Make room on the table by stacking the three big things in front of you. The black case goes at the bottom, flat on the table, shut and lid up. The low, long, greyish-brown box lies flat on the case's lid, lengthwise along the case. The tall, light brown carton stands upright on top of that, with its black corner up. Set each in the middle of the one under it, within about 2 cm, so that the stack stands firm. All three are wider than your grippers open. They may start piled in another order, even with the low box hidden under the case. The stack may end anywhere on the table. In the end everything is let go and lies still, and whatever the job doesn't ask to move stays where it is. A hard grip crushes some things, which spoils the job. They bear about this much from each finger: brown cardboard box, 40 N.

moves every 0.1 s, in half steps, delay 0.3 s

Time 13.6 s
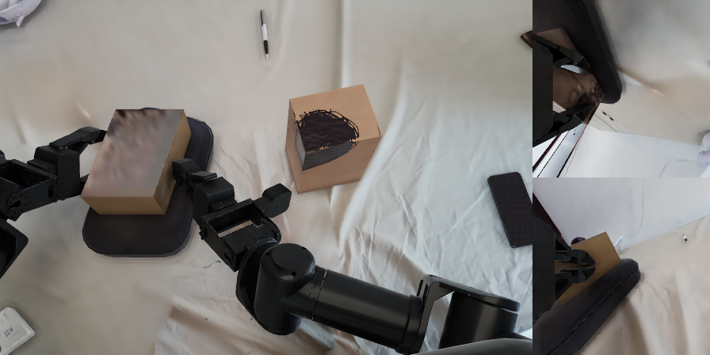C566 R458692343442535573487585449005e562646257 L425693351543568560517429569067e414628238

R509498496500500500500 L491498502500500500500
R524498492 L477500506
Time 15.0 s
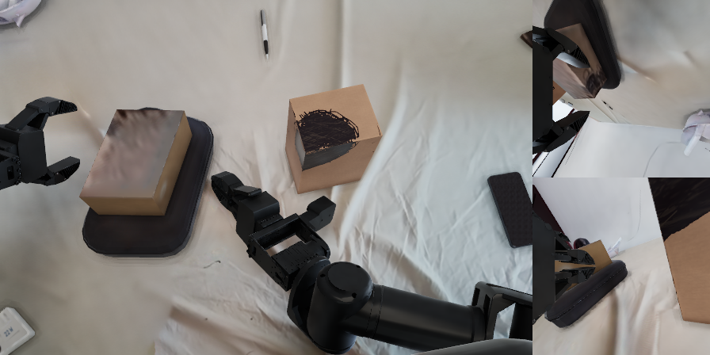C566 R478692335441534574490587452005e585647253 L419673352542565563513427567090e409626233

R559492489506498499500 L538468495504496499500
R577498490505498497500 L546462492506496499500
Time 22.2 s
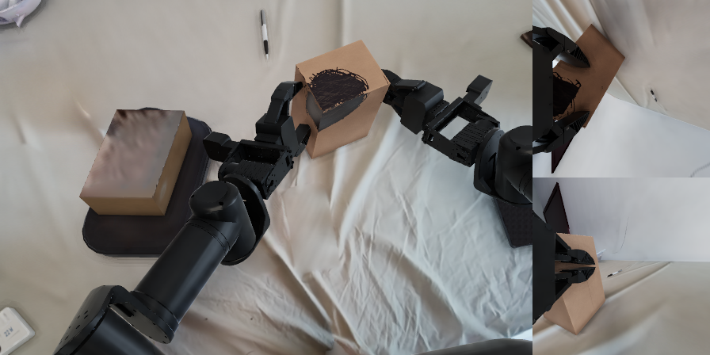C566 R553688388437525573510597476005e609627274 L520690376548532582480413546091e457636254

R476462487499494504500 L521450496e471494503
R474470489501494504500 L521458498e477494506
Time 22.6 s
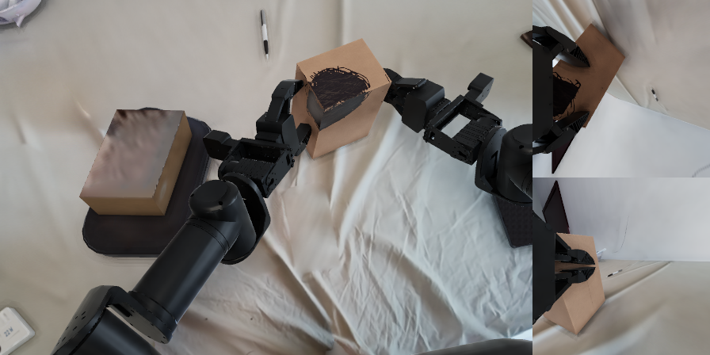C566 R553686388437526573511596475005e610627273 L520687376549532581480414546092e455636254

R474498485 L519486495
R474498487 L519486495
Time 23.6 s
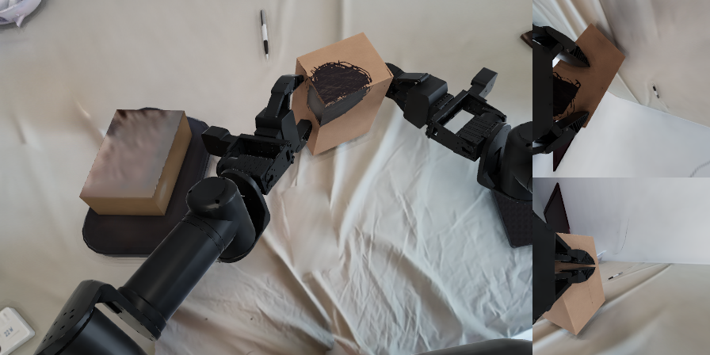C566 R552682387437525573511596476005e612626272 L520684376549532581480413546092e451636254

R403420461501490504500 L443414469503498496500
R398416460501490504500 L437412468
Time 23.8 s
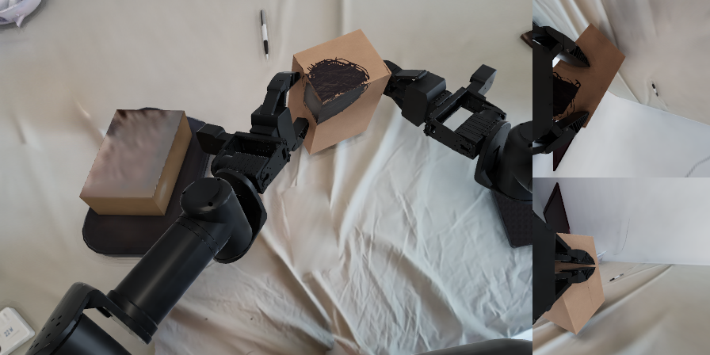C566 R549678387437526573511596475005e614626270 L517679375548532581480413546092e447636252

R400416461502490502500e492516488 L437412468503498496500e430492462
R398418460501488504500e483518493 L435416467500496498500
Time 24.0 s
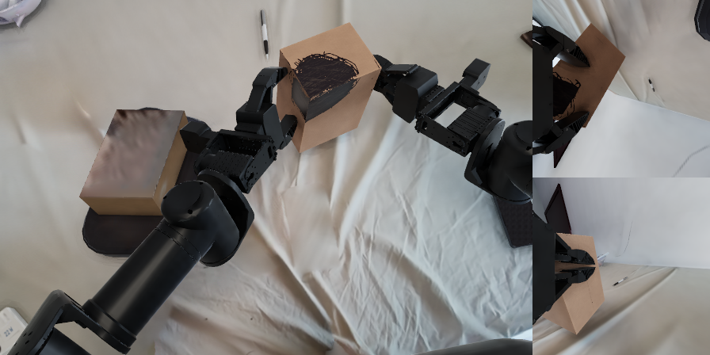C566 R542671384436526572511596475005e616625268 L510673372547532582480413546092e440637248

R400418461501490504500 L437416466502496498500
R400418461501490504500 L435414465
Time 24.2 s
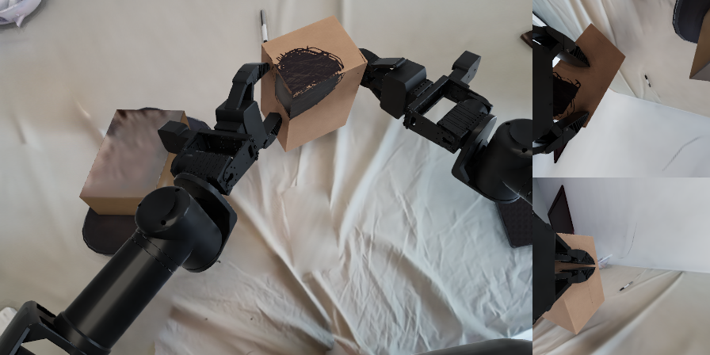C566 R534664382435526571512596476005e616626267 L502665369546532583479413545092e432636244

R400416461501488504500 L433416467503498496500
R407430464501488504500 L438432470502496498500e465492461
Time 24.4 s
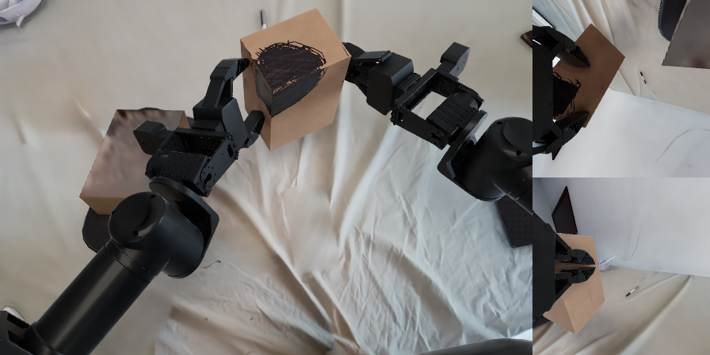C566 R526656379433526570512596476005e615627267 L494658366544533584478414545092e425635240

R415446466502490502500 L448446474e475496463
R419456464502492502500e460522509 L450458474500498498500
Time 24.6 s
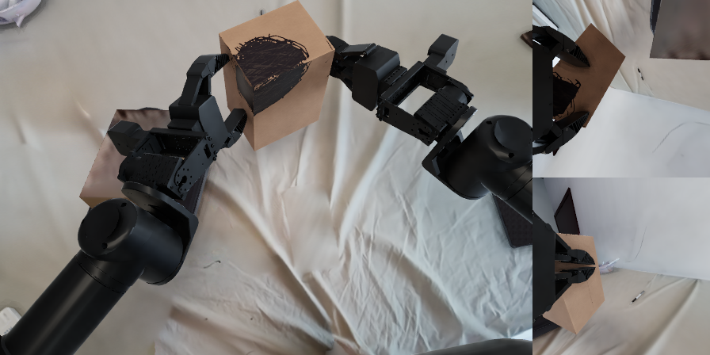C566 R518649377432526569513596476005e613628268 L487650363543532584477414545092e419633236

R415462464501490504500e454524506 L446464473
R413468463499490504500 L444470473502498498500
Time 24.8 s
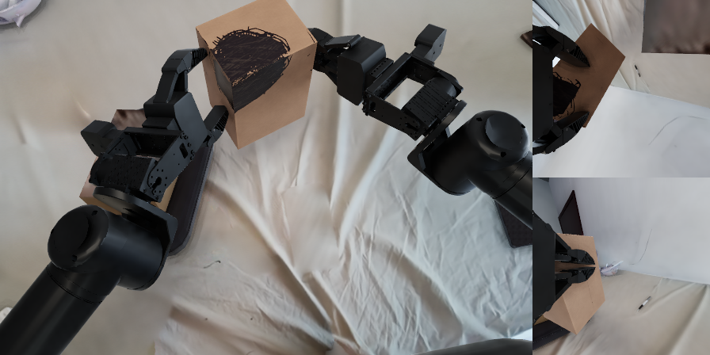C566 R511643375431526567513596477005e610629269 L480644360541532585476413544092e415632233

R413472463500490502500 L442474471502498498500
R414478461502492502500 L442480471500498498500
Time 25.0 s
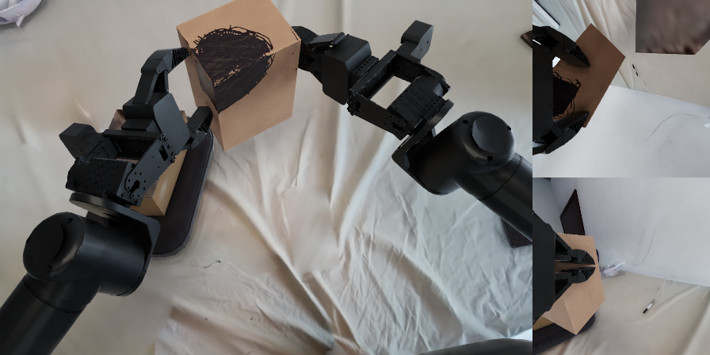C566 R504640373430525566513596477005e606631270 L473641358540532586476414544092e412631229

R412486461502492502500 L440486470500498500500e481492452
R412490459500490502500 L440492470e487496451
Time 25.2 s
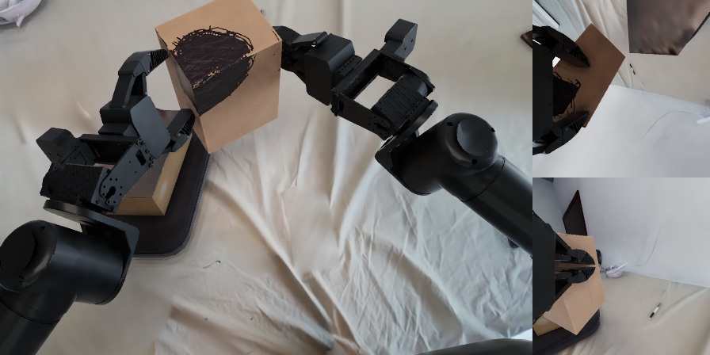C566 R497637371429526565514596477005e602633271 L467639356539532586475414543092e408628225

R441494468500492502500 L467496482
R441496468500494502500e460516496 L467498482500500498500
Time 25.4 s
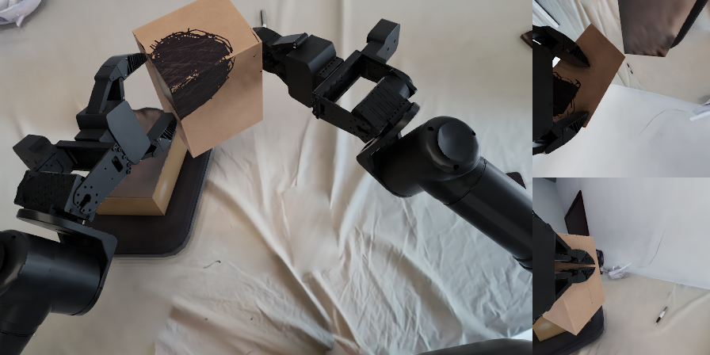C566 R490636369428525565514597478005e597634273 L460637353538532587474414543092e405626221

R427498466500494502500e448518496 L456498475500500498500
R412496459497492504500 L438498470502498500500e490492453
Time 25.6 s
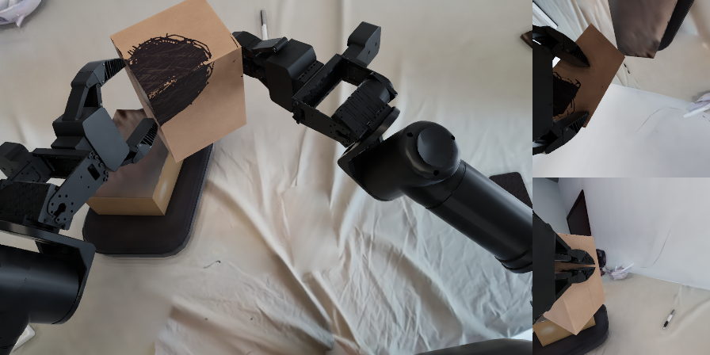C566 R484635366427525563514597478005e593635274 L454637351537532587474413543092e404626216

R441498468500492502500 L467498482e508510469
R439500468500492502500 L467502482
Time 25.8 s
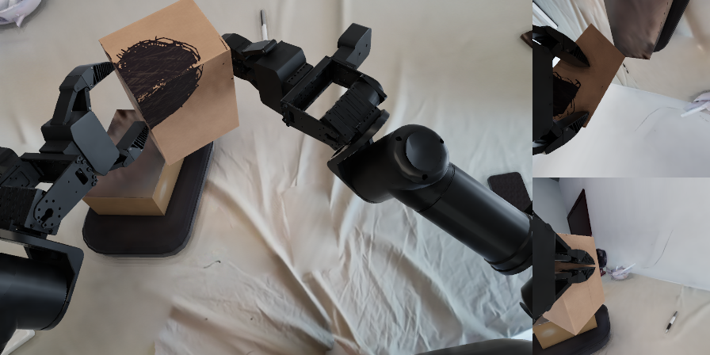C566 R480635365427525563514597478005e589636274 L449637349536532588473414543092e402625213

R427502466500492502500 L456502475500500498500
R416502458500492502500 L440504474e499498463
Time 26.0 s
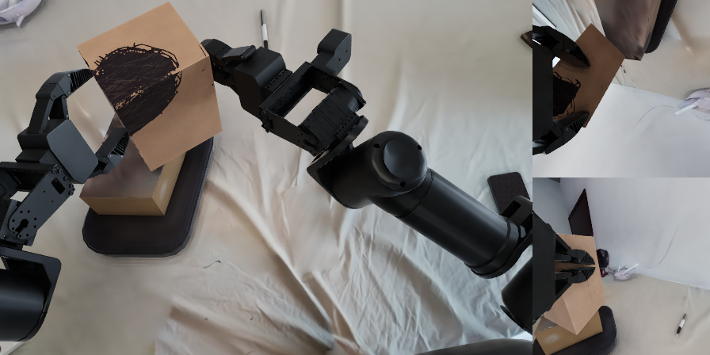C566 R473635363426525563514597478005e585638274 L443637347535532588473413542092e401624209

R441500466500494502500 L467504482e513516476
R453510471500494502500 L478512488
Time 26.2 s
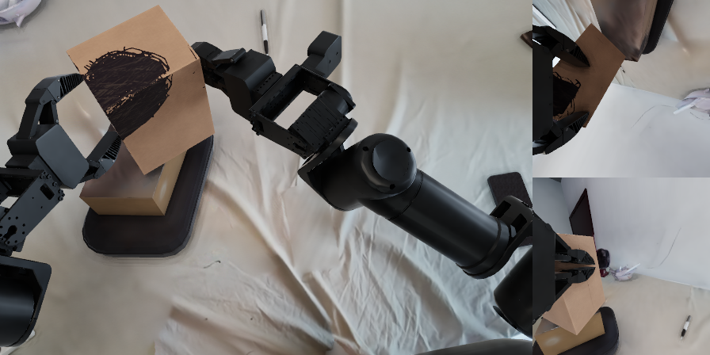C566 R469635362426525562514597478005e582638274 L439637345535531588473413542092e401624206

R456516473e486496508 L484518489
R458520474e488494510 L484522489
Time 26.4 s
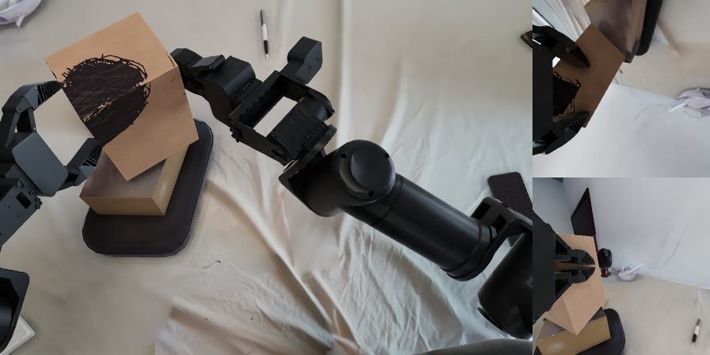C566 R463636360425525561514597478005e577638274 L433638343534532589473413542092e401623203

R462514475500494500500 L490516490e518520489
R468510476 L494512491e524526492
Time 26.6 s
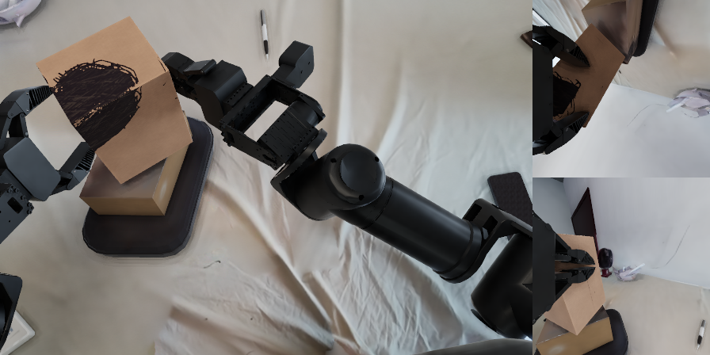C566 R460637359425525561514597478005e575638274 L430639342534531589472413541092e402624202

R470506476 L495508493
R473502479500494502500 L499504496
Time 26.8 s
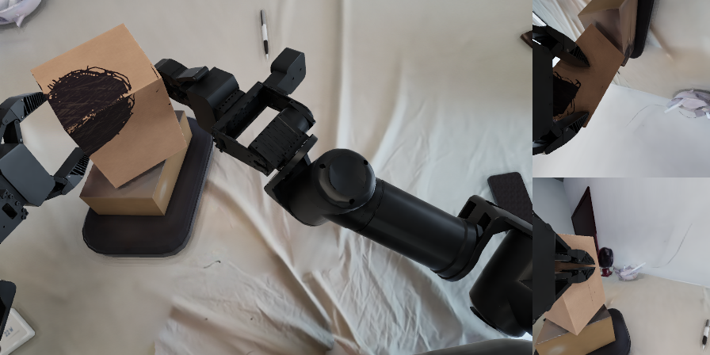C566 R458640358425525561514597478005e574638275 L428641341534532589473413541092e402624201

R479506480e504490513 L505506497
R481508480e508490514 L509508498e516518499
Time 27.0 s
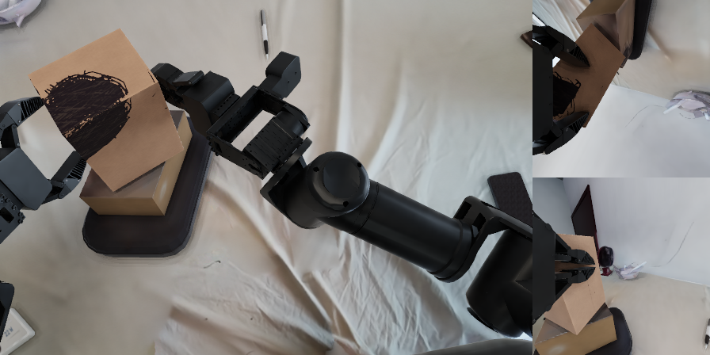C566 R456641357425525561515596478005e573638275 L427643340534532589472413542092e404627200

R483510481 L511512498e520522500
R485508483 L511510498
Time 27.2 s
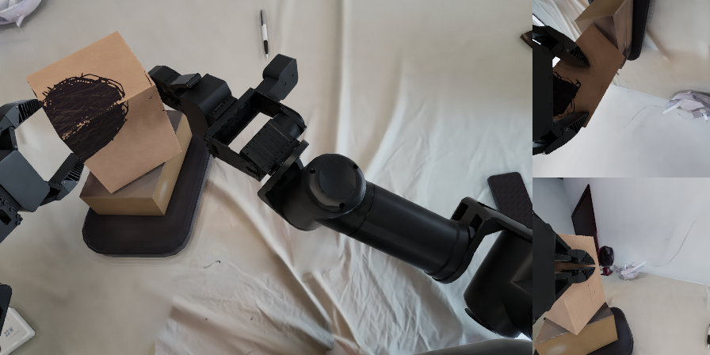C566 R455642357425525561515596478005e573637276 L426643340534532589472413542092e405627200

R485502481 L511504498
R483500481 L511500498
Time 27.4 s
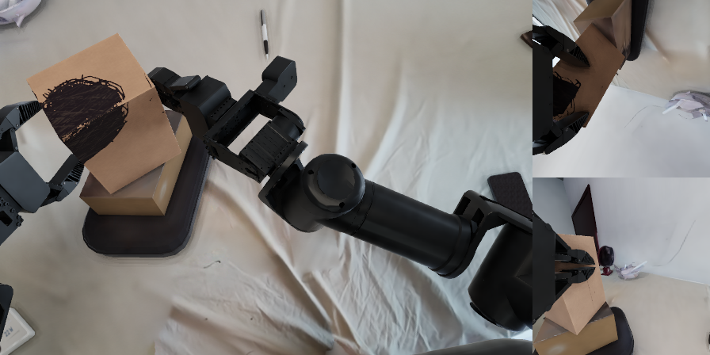C566 R455643357425525561515596478005e574636277 L425645340534532589472413541092e406628200

R483498481 L511500498
R485498481 L511500498
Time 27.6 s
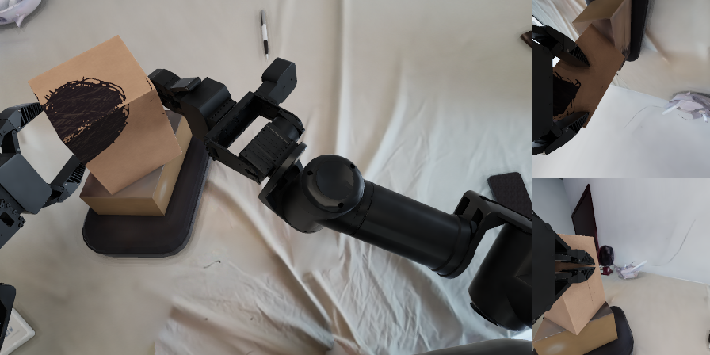C566 R455644357425525561515596478005e574636277 L425646340534531589472413541092e407629200

R485498481 L511498498
R485498481 L511498498
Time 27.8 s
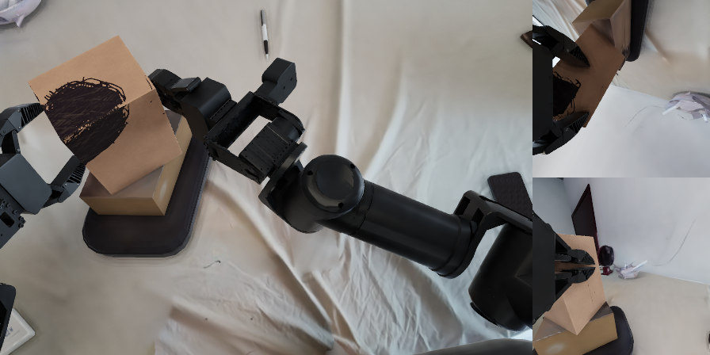C566 R455644357425525561515596478005e574636277 L425646340534531589472413541092e407629200

R485498481 L511498498
R485498481 L511498498
R499500494500498502500 L501500494500500500500
R511500506500502500500 L489502492498498502500
R524500515 L476502485
R534500523 L465500479
R541492518500500502540 L469494472e507502475
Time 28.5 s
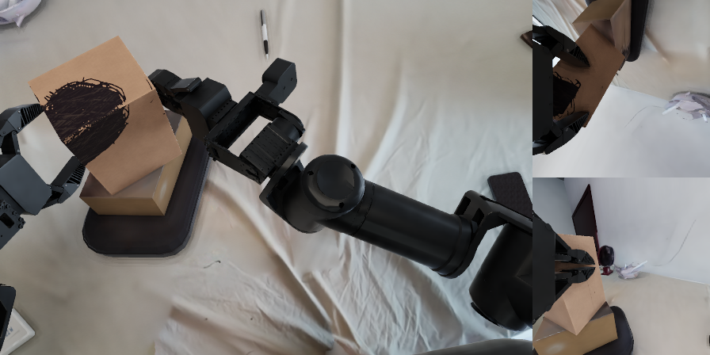C566 R455644357425525561515597478005e575636277 L425646340534532589472413542092e407629199

R540484505500500502540 L478488467e513508472
R550472493500500502540 L487472453
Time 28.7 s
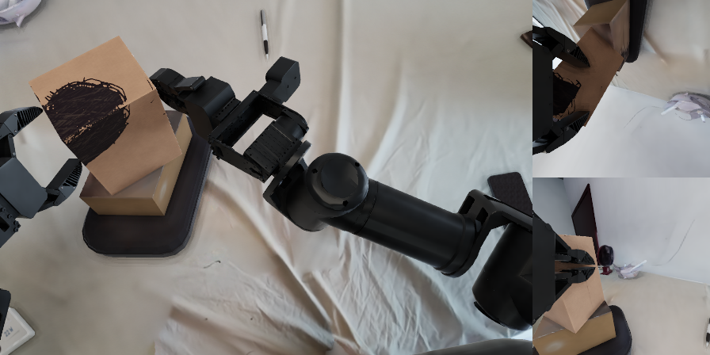C566 R458644358425525561515596478005e576636277 L423646338534532589472414542091e406629198

R560462485500500500540 L487460441
R562454475502502500540 L498454435
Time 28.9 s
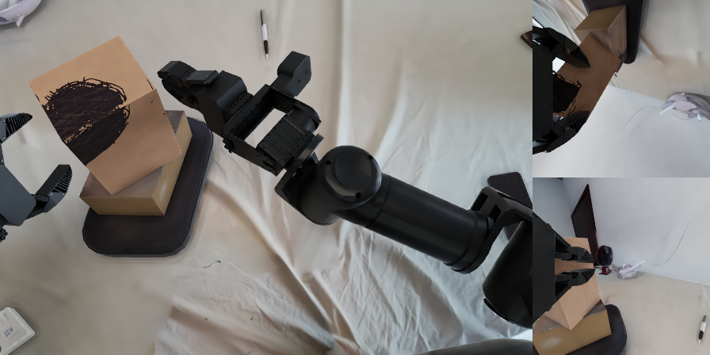C566 R462643360425525561515596478022e580636277 L420645335533533588472414542091e407628195

R555450466502500502540 L508454436e530510447
R539462469500500502528 L511464453e535520464
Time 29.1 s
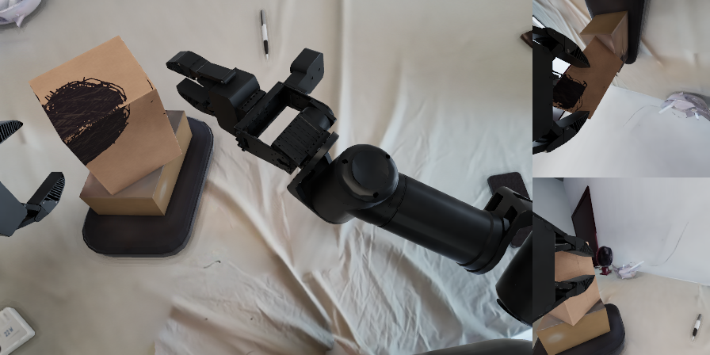C566 R467641359425526561515596478047e584636277 L419642330533532589472414542091e408628191

R530470481500502502515 L506472469
R512484488500500502506 L503484484
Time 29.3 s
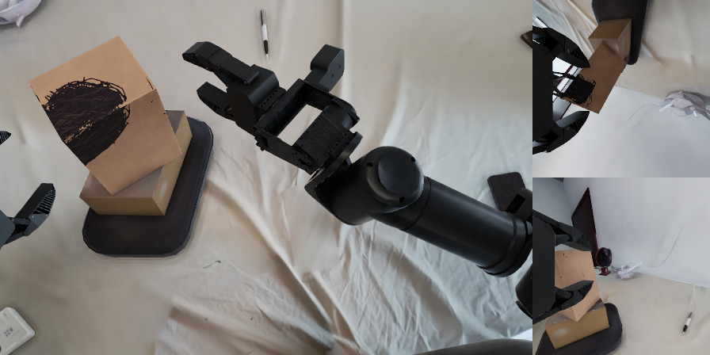C566 R473636356425525561515596478072e590635275 L420638324533533588472414542091e409627185

R507496497 L499494494
hold
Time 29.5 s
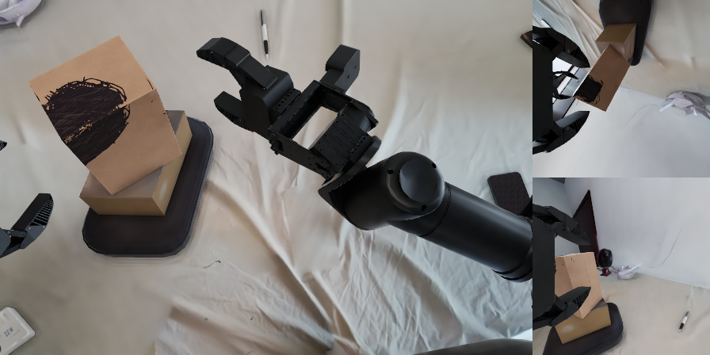C566 R476633353425525561515597478091e594635274 L421634320533533588472414542091e412629182

hold
hold
